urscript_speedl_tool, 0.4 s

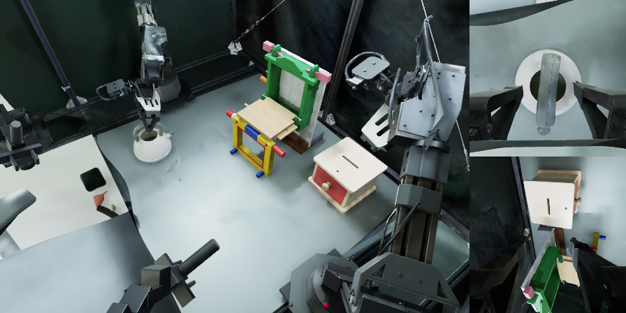R 300 442 431, 14 89 43, -80 36 -47, 45. L -288 673 716, -31 94 -14, -40 0 92, 58. Camera 794, -1 76 65, 100 1 0

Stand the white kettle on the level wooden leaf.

speedl(in_tool([0.000, 0.000, 0.000, 0.02, 0.01, 0.00]), a=5) # right
rq_move(64) # right
speedl(in_tool([-0.001, 0.000, 0.002, 0.00, 0.00, 0.00]), a=5) # left
rq_move(31) # left
